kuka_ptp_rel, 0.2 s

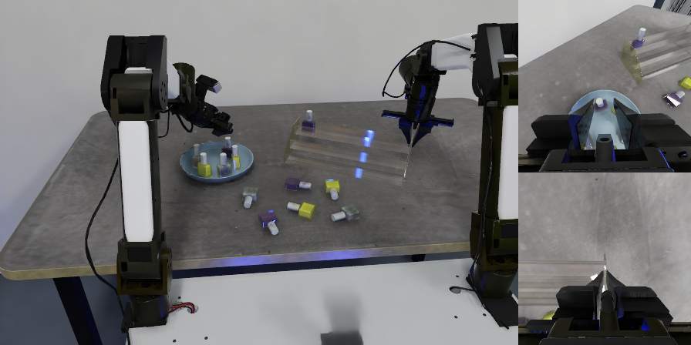R joints 1 111 91 -58 5 27, 417 -314 79, 17 -8 -98, -46 -89 0, 4. L joints -6 111 80 -16 30 32, 495 164 106, 51 -56 -65, -75 -66 -2, 34. Camera -478 156 581, 84 -7 -53, -9 -100 -1

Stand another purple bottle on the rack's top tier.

R: GRIP(0.0)
L: PTP_REL {A1 0.98, A2 0.20, A3 -0.07, A4 -0.44, A5 1.28, A6 1.28}
L: GRIP(33.6)
